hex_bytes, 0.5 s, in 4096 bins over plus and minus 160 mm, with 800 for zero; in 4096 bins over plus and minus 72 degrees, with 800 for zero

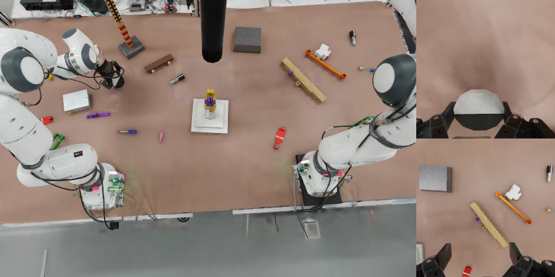R 499 706 779, 0 100 -1, 100 0 2, 83. L -491 1121 658, 23 97 -9, 32 2 95, 68. Camera 1164, 0 96 29, 100 0 0

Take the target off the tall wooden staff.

80080080080080080001A80780081780080C801A95
